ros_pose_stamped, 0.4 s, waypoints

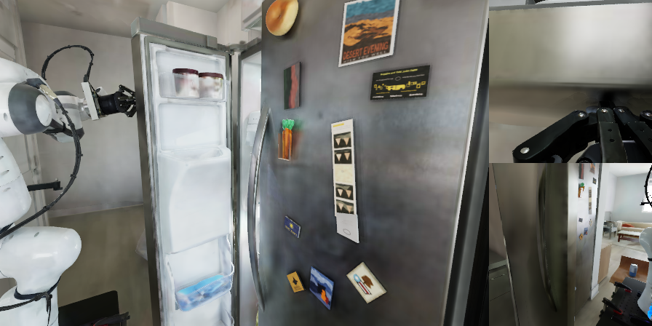R 348 313 1518, 83 -52 19, 17 -8 -98, 0. Camera 187 -719 1416, 51 84 -16, 85 -52 1
pose: {position: {x: 0.3482, y: 0.3131, z: 1.5176}, orientation: {x: -0.302, y: 0.560, z: -0.670, w: 0.382}}
gripper: {position: 0.0000}

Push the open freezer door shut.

pose: {position: {x: 0.3515, y: 0.2200, z: 1.5133}, orientation: {x: -0.311, y: 0.570, z: -0.669, w: 0.362}}
